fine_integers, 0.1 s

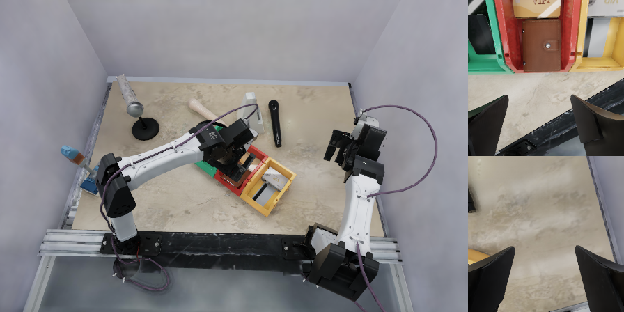R 267 -396 187, 70 -20 -68, -27 -96 -1, 85. L 221 -17 155, 30 -23 -93, -60 -80 0, 85. Camera -164 -41 950, 48 1 -88, 2 -100 1
26675,-39617,18711,27636,-3883,11997,8542,22085,-1656,15462,28156,-9484,5444,8500

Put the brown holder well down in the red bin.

26692,-39625,18732,27628,-3881,12011,8568,21428,-1214,17176,28013,-9234,6275,8388
